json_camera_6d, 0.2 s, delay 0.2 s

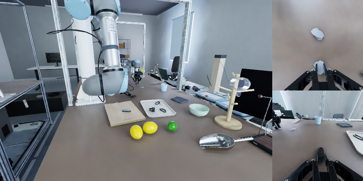R -47 53 1305, 73 43 53, 45 27 -85, 29. L 13 -93 1739, 0 95 30, -92 12 -38, 25. Camera 464, 0 -95 -31
{"right": {"position": [-0.047, 0.053, 1.305], "rotation": [0.514, -0.858, -0.003, 0.452, 0.274, -0.849], "gripper": 0.029}, "left": {"position": [0.013, -0.093, 1.739], "rotation": [0.397, 0.278, -0.874, -0.918, 0.122, -0.378], "gripper": 0.025}}

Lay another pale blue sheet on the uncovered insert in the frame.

{"right": {"position": [-0.047, 0.053, 1.305], "rotation": [0.514, -0.858, -0.003, 0.453, 0.274, -0.849], "gripper": 0.000}, "left": {"position": [0.013, -0.116, 1.732], "rotation": [0.399, 0.278, -0.874, -0.917, 0.123, -0.379], "gripper": 0.000}}
